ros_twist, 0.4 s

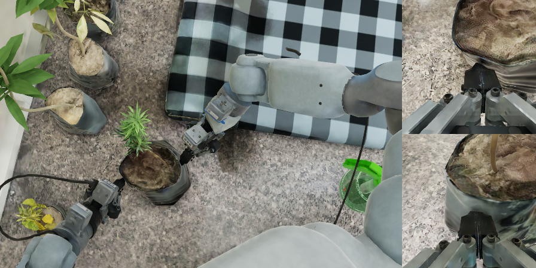R 326 -51 76, -22 72 -66, 96 29 0, 2. L 357 83 79, 38 -64 -67, -86 -50 -2, 0. Camera 115 4 1329, 20 -10 -97, -47 -88 0

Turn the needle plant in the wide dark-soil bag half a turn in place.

right_twist: {linear: {x: -0.024, y: -0.041, z: -0.004}, angular: {x: 0.02, y: 0.00, z: -0.42}}
right_gripper: {position: 0.026}
left_twist: {linear: {x: -0.053, y: 0.085, z: 0.093}, angular: {x: -0.04, y: -0.02, z: 0.00}}
left_gripper: {position: 0.000}
